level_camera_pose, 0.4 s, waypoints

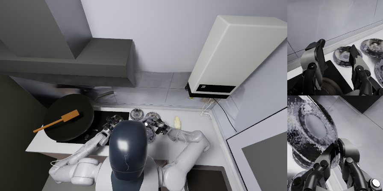R 110 966 502, -82 -26 51, 51 -72 47, 3. L -211 967 522, 55 -8 83, 84 5 -54, 41. Camera 1205, 2 77 64, 100 -2 0
R528742375418474551551428547003 L447742380555492583584505446041

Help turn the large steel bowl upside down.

R519744368405484526524407528000 L445742380555492583584505446041
